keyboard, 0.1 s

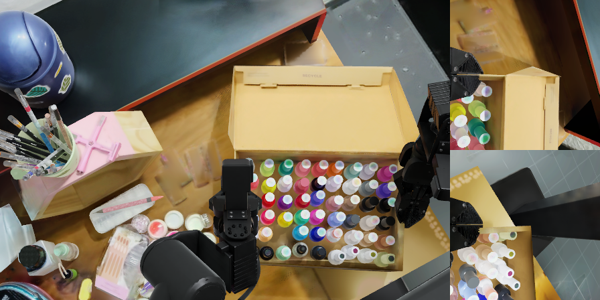R 322 1104 108, -6 79 -62, -100 0 9, 2. L 18 1103 186, 0 77 64, 100 -1 1, 3. Camera 1203, 0 98 21, 100 0 0

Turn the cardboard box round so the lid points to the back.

R> w1 x2 L> x3
